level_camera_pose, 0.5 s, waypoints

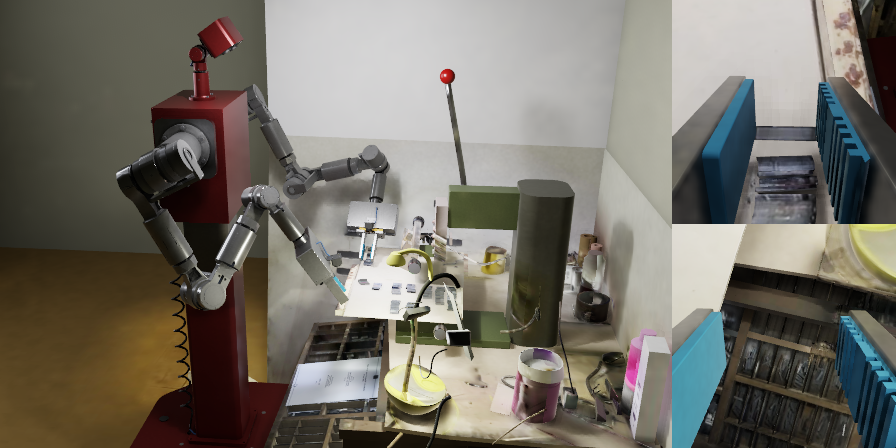R 12 746 1562, 55 83 6, 10 1 -99, 41. L 90 802 1927, -17 70 -69, -97 0 24, 22. Camera 837, 0 34 94, 100 0 0
R503687640555583506510501401041 L522700732483570431403500524022

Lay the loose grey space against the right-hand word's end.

R503687641555583506510501401040 L522703732485570431402500522021
